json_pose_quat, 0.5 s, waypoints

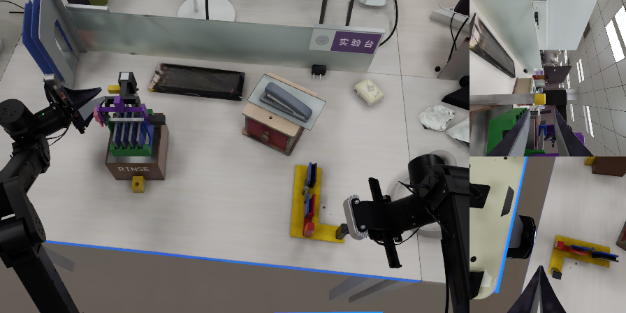R 215 -231 173, -4 63 -78, 100 6 0, 0. L 544 319 190, 56 -83 0, -1 0 100, 32. Camera 1 0 953, 44 0 -90, -1 -100 -1
{"right": {"position": [0.215, -0.231, 0.173], "rotation": [0.244, -0.647, -0.686, -0.227], "gripper": 0.000}, "left": {"position": [0.544, 0.319, 0.190], "rotation": [0.677, 0.676, 0.204, 0.208], "gripper": 0.032}}

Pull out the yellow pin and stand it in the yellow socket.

{"right": {"rotation": [0.243, -0.647, -0.686, -0.227]}, "left": {"position": [0.561, 0.288, 0.188], "rotation": [0.677, 0.674, 0.203, 0.214]}}
